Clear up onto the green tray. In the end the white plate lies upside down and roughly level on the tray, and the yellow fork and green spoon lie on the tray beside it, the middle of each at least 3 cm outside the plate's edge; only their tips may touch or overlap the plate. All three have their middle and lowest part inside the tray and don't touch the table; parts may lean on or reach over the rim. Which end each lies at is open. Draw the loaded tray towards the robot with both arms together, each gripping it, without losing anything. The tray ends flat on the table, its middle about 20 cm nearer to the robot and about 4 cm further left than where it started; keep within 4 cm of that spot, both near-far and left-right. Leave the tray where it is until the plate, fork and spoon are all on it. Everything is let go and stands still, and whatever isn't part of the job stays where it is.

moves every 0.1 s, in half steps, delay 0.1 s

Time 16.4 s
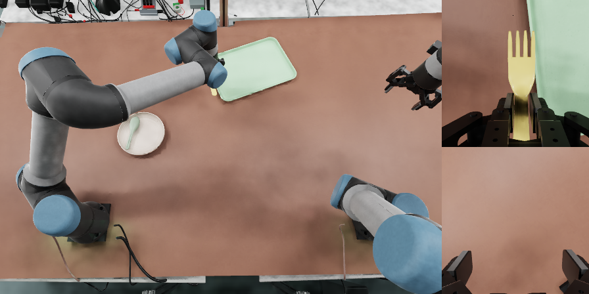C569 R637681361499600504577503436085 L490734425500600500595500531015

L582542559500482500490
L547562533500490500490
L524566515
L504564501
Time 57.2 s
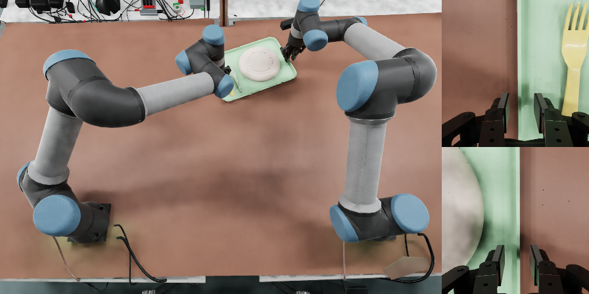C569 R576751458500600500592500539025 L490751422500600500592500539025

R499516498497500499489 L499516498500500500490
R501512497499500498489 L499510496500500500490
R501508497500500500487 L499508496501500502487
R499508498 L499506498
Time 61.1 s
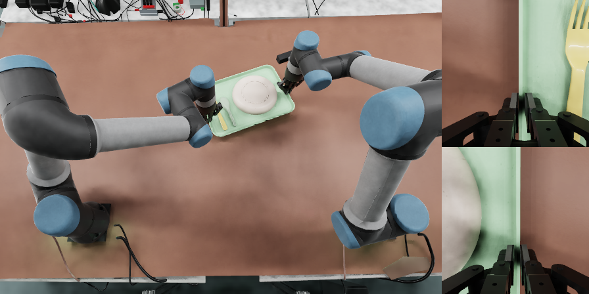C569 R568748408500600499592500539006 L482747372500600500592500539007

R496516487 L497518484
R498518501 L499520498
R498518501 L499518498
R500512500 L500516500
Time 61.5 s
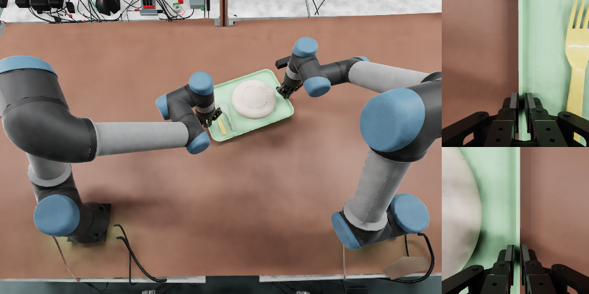C569 R568751407500600500592500539006 L482750371500600500592500539007

R500510500 L500512500
R500508500 L500510500
R500510500 L500510500
R500506500 L500506500
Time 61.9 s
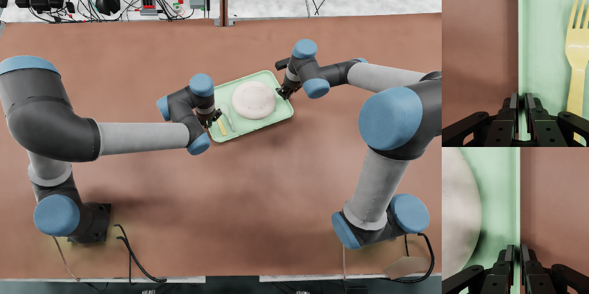C569 R568752407500600500592500539006 L482752371500600500592500539007

hold
hold
hold
R500500500500500500514 L500500500500500500514
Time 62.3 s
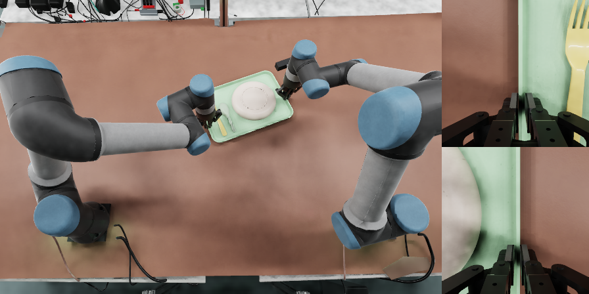C569 R568753407500600500592500539006 L482752371500600500592500539007

R500500500500500500509 L500500500500500500508
R500500500500500500517 L500500500500500500516
R500500500500500500506 L500500500500500500505
R500484500500500500507 L499484498500500500507
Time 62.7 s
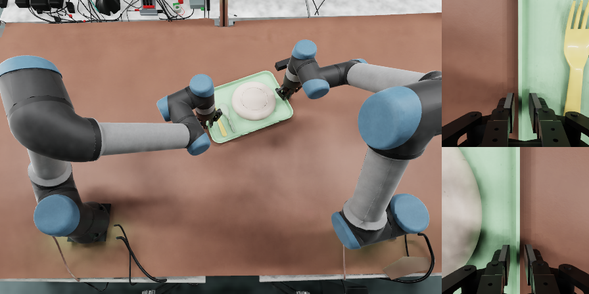C569 R568752407500600500592500539023 L482752371500600500592500539023

R500468500 L499468498
R500434500 L500436500
R499412503 L500414500
R511388509500500500508 L488390495500500500508
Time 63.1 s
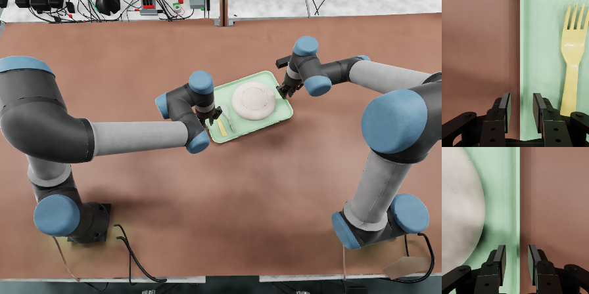C569 R568742407500600499592500539023 L482741371499600500592501539023

R524382515500500500508 L475384489500500500508
R548384524503500501522 L454388481500500500521
R561392531503500501514 L441396475499500498514
R564408530503500501523 L437412474499500498523
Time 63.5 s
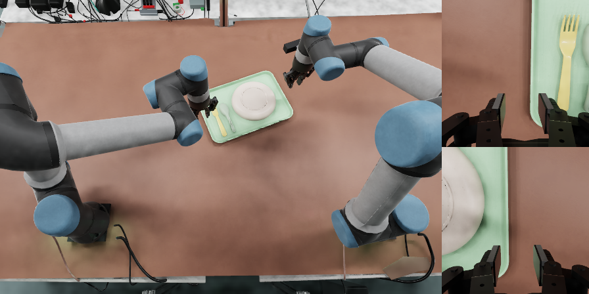C569 R576723411500600499592500539045 L474722367499600500592501539045

R557418528502500499511 L444424476500500500511
R542440520502500499514 L459448484500500500514
R531454517502500499505 L470462487500500500505
R516474510 L485482494
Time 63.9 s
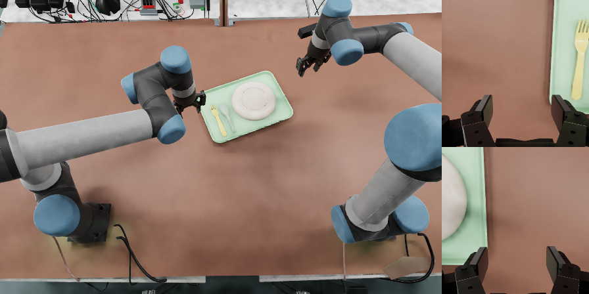C569 R583715414500600499592500540060 L467714365500600500592500539060

R508484506 L492490496
R503490503 L497498499
R503490501
R503490501
R503490501
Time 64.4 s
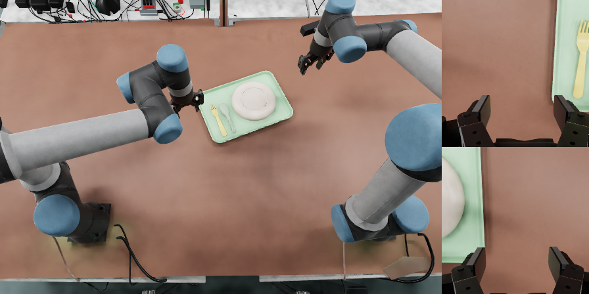C569 R584713414500600500592500540060 L466713364500600500592500539060

R503494501
R501496502
hold
hold
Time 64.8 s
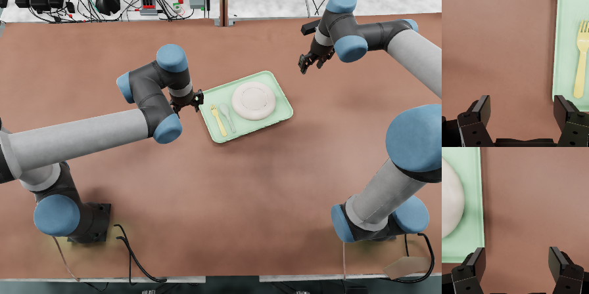C569 R584713414500600500592500539060 L466712364500600500592500539060

hold
hold
hold
hold
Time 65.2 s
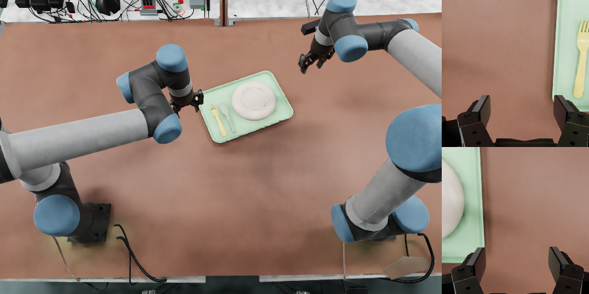C569 R584713414500600500592500539060 L466712364500600500592500539060

hold
hold
hold
hold
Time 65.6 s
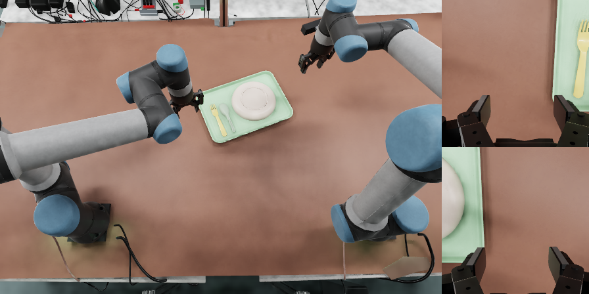C569 R584713414500600500592500539060 L466712364500600500592500539060

hold
hold
hold
hold
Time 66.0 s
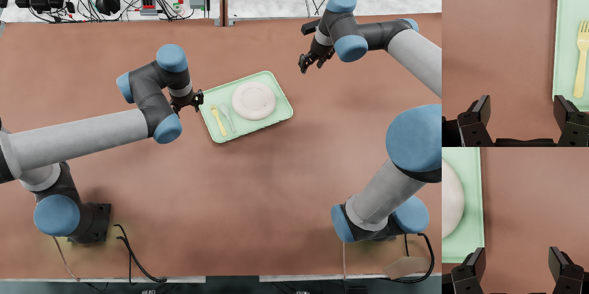C569 R584713414500600500592500539060 L466712364500600500592500539060

done
